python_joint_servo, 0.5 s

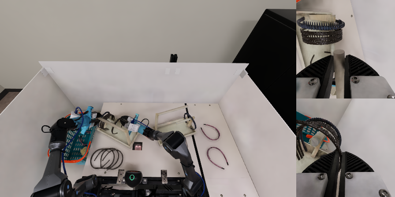R joints 39 124 -63 -25 -58 -20, 387 148 143, 49 87 -1, 73 -40 55, 4. L joints 17 71 -63 -35 57 -34, 334 274 242, 63 -31 -72, 64 -31 70, 17. Camera -61 -38 923, 64 0 -77, 1 -100 1
right.servo_j([0.680, 2.168, -1.094, -0.436, -1.019, -0.343])
right.gripper.move(0.004)
left.servo_j([0.293, 1.236, -1.100, -0.619, 1.003, -0.597])
left.gripper.move(0.017)

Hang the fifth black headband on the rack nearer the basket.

right.servo_j([0.731, 2.272, -1.309, -0.394, -0.881, -0.323])
right.gripper.move(0.000)
left.gripper.move(0.000)
